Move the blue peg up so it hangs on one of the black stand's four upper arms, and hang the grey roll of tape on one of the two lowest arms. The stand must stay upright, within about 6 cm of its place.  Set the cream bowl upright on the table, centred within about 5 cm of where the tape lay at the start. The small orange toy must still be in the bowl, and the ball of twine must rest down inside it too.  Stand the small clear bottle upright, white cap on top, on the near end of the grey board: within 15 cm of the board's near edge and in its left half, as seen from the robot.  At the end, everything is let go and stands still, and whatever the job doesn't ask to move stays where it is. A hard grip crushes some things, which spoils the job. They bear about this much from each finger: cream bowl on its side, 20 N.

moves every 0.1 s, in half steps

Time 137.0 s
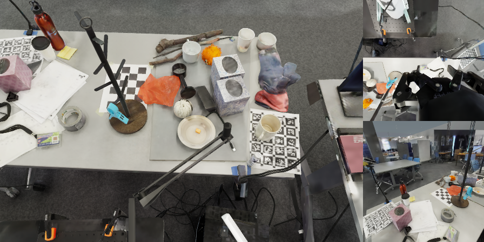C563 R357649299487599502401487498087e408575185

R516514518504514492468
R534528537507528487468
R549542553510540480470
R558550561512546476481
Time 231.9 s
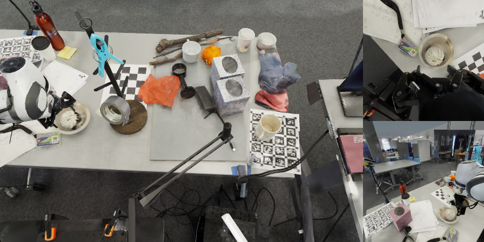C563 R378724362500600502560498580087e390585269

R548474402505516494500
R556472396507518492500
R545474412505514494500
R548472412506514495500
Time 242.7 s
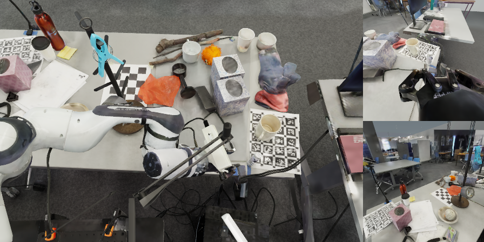C563 R542714320577559525531500405048e388642300

R518522504500500500516
R539542510500498500516
R540542509500498500513
R555556508
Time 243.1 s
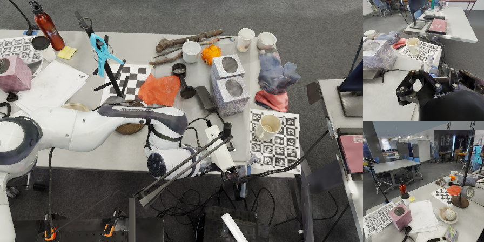C563 R545717321576559526531501405064e392644301

R563566509499498498500e570552511
R550558509e559540507
R554564511496496498500
R558564513
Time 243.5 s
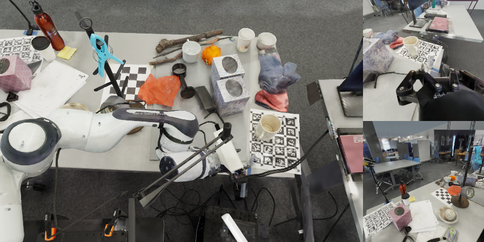C563 R553724323576559528533502406064e401648302

R546552510
R546556510e560536499
R543556510e562530498
R539550508
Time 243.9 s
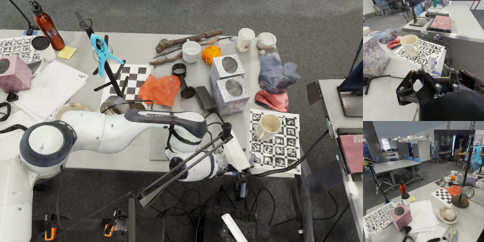C563 R559729325576559528534502406064e408651302

R536544507
R534542504
R527542502
R520544500e539518495
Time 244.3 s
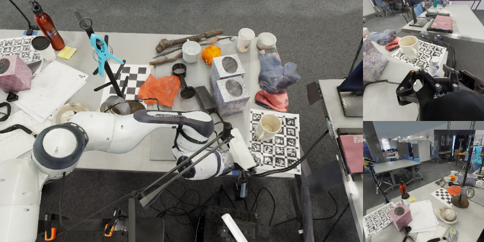C563 R564731327576558529534502406064e415653301

R516544498e536514494
R513542497
R510538497
R510536497
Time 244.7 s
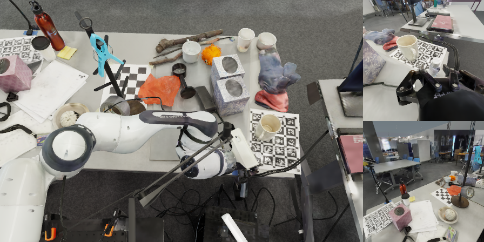C563 R567733328576558529534501406064e419653301

R506536495
R502534493e519508495
R498534491e515506496
R495534491497502502460
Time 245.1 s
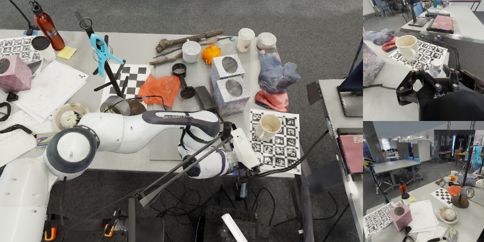C563 R569734329576558528534501406062e421654300

R493530491497502502460
R490528490497502502460
R491524492497502502460
R494516495498500501460
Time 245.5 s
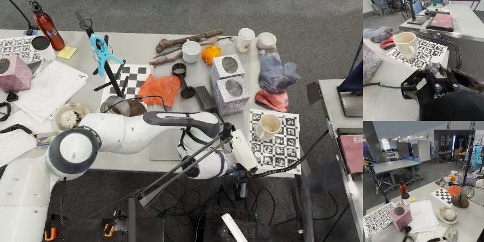C563 R568737328576559527534500406033e422654300

R498510497498500501467
R498508497498500501468
R498508497498500501468
R498508497
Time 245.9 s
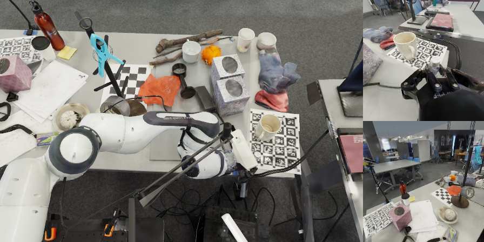C563 R568737328576559527533500406032e422653300

R499508498
R499508498
R499508498
R499508498
R499508498
R499508498
R499508498
R499508498
R499508498
R499508498
R499508498
R499508498
R499508498
R498508497
R499508498
R499508498
R491482495
R481454492
R474428490
R466404489
R452396497501492502490
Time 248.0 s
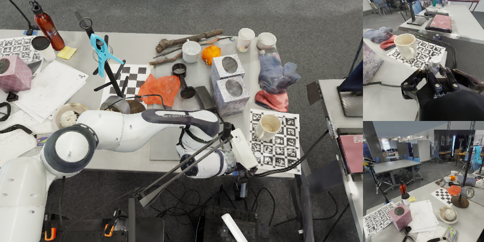C563 R566732327576559526533498406032e420649301

R441398503504484502490
R425418511504472502490
R414438514504462502490
R404452517504456499490
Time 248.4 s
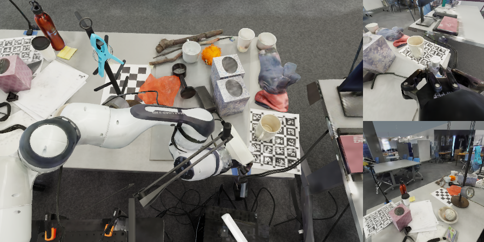C563 R557726330570561536547499412032e412641301

R402456518504454499490e398474499
R399454520505454496490
R399450523506454495490
R421448519508466494490
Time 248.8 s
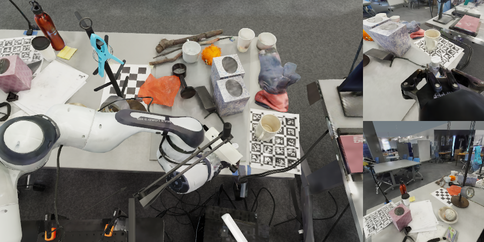C563 R543728334559562551566499425032e401639301

R422446520509468495490
R420446524509468495490
R420444527509468495490
R415444528509468495490e445446482
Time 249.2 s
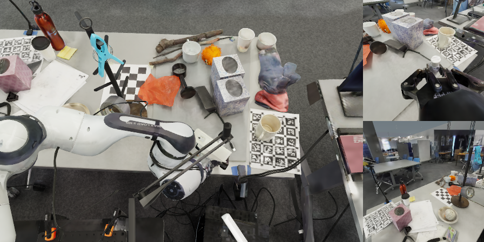C563 R531729337549563560578499438032e394638300

R409442530510468497490e448442479
R411442529510470497490
R408444529512468499490
R407448527510468497490
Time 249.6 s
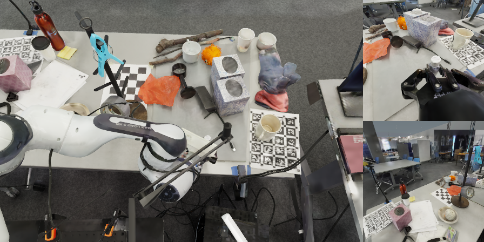C563 R517729342538562569588499452032e388634299

R410450525509468498490
R410456522509468498490e467444477
R413460522507470499490e473442478
R428462515507476499490
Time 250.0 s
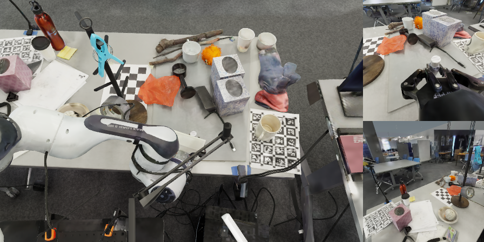C563 R505729347527561575595499467032e384632297

R445476510506482501490
R460488504504486502490
R470494501504490502490e508470494
R485496497504494502490e515472496
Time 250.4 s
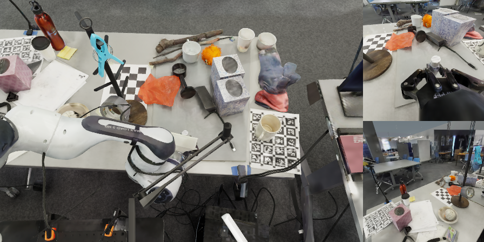C563 R497733349520561576597499475032e383630297

R496492495507498502490
R508484497507500502490
R514480499508502501490
R514484499507502499490e529470498
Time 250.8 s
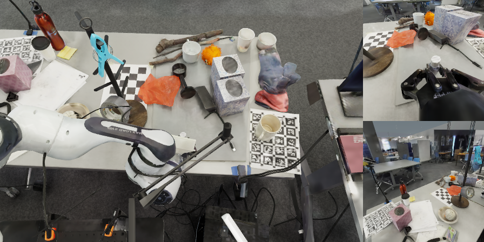C563 R496736348519561577597499477032e385629297

R513490500507504499490e530470499
R512496499506504501490
R513496497
R512496496
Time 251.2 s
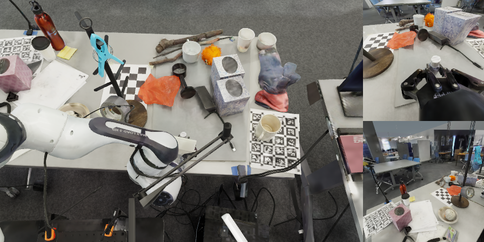C563 R496736349518559578597500477032e388626297

R511496494e512488499
R511496494e509490498
R509496493
R509496493
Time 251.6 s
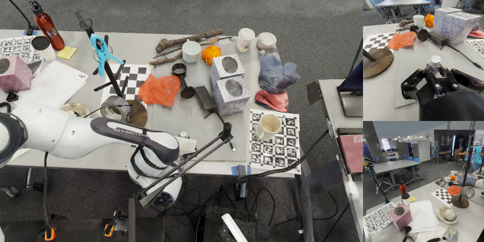C563 R496736349518559579597500477032e389625297

R509496493
R509496493
R509496493
R509496493
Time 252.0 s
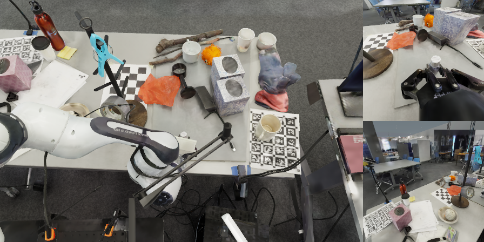C563 R497736349519559578597500476032e389625297

R509496493
R506496495
R505496496
R502496499
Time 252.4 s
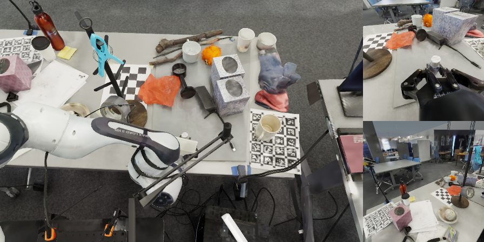C563 R498736348520559578597500475032e390625297

hold
hold
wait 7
R498496501500500500530
R498496501500500500530
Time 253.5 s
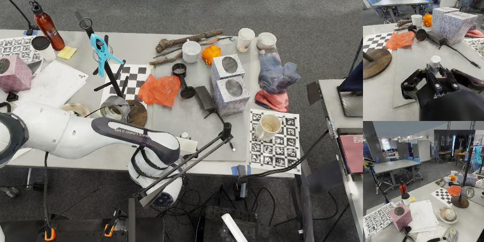C563 R498736348520559578597500475036e390625297

R498496501500500500530
R497498500500500500522
R496498501500498500513
R496500501
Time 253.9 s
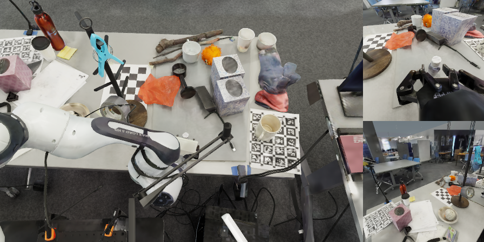C563 R498735348520559578597500475062e389625297

hold
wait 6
R493496475
R488492456
R486488443
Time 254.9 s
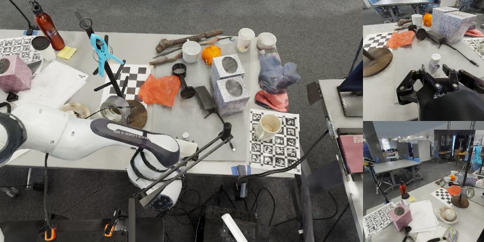C563 R497735345520560578597500475062e389624297

R486488455e509462488
R484486464e513456487
R485484471
R486482475
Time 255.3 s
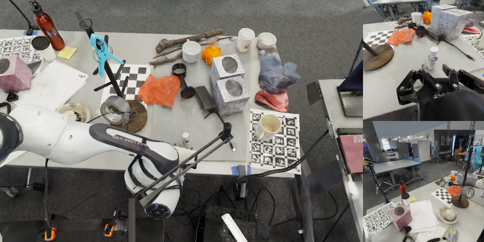C563 R496735338520561577597501475062e388622296

R489482476
R491484479e523454487
R492484483e525454486
R493484485
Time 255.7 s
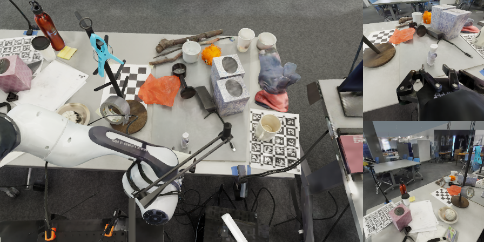C563 R494734335519561577597501475062e389619295

R496484485
R500486487
R502486493
R503488498e527468492
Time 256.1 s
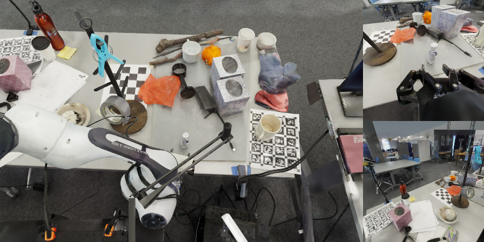C563 R493734333519561577597501475062e389617294

R504488502e527472492
R507488502
R508490504
R507492502
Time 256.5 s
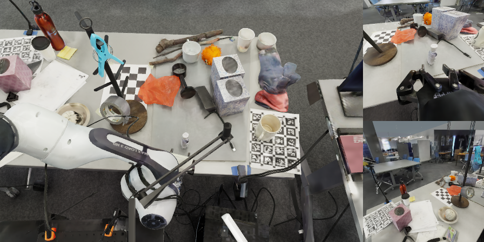C563 R493732333519560578597500476062e391615293

R504496502
hold
R497506502
R496508501
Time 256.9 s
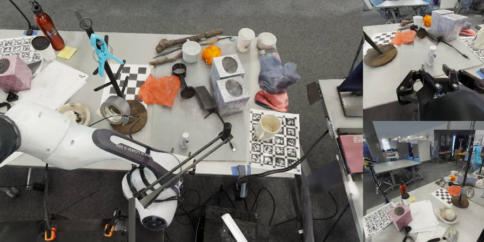C563 R494731333519558579597500476062e393613293

R497508500
R502506499
R503504498
R504502499
R504502499
R504502499
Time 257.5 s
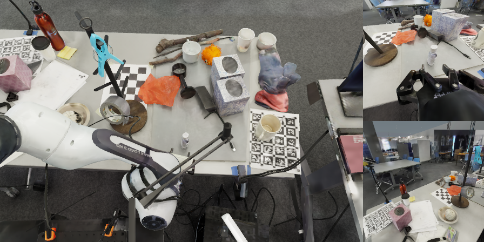C563 R493732333519559579597500476062e393613293

R504502499
hold
hold
hold
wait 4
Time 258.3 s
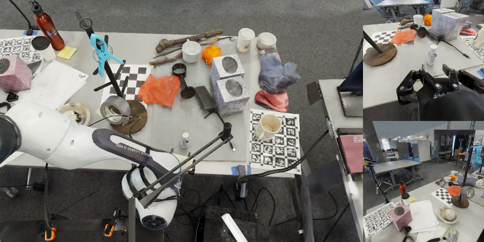C563 R494732333519559578597500476062e393613293

hold
hold
hold
hold
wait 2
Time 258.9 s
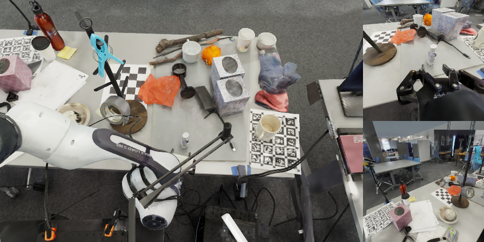C563 R494732333519559578597500476062e393613293

hold
hold
hold
hold
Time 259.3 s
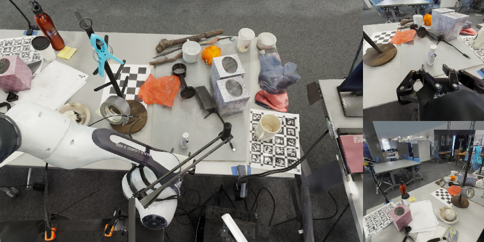C563 R494732333519559578597500476062e393613293

hold
hold
hold
hold
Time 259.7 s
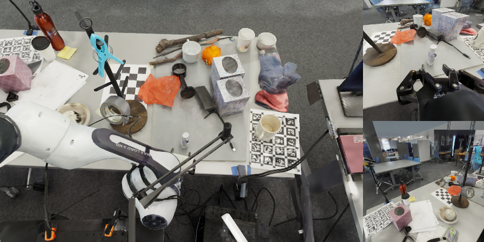C563 R494732333519559578597500476062e393613293

hold
hold
hold
hold
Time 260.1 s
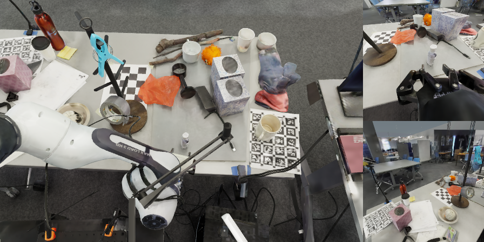C563 R494732333519559578597500476062e393613293

done
